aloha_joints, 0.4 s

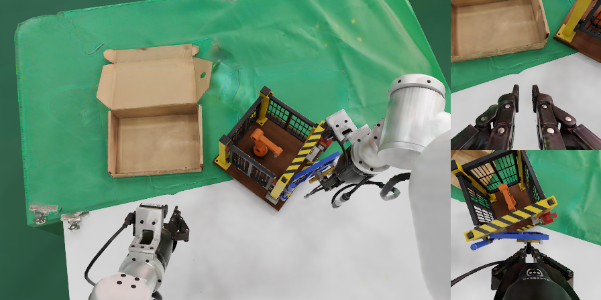R joints 83 26 -163 94 -123 88 -49, 330 -96 105, 2 4 -100, 35 -94 -3, 15. L joints 63 -99 60 -123 -162 -32 -9, 317 284 124, 55 -14 -82, -25 -97 0, 17. Camera 148 184 988, 33 -5 -94, -15 -99 0
[1.104, -1.730, 1.041, -2.141, -2.824, -0.559, -0.153, 0.14, 1.457, 0.448, -2.837, 1.637, -2.152, 1.533, -0.848, 0.12]

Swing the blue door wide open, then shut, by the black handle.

[1.104, -1.730, 1.041, -2.141, -2.824, -0.559, -0.153, 0.14, 1.413, 0.451, -2.829, 1.722, -2.202, 1.570, -0.614, 0.00]
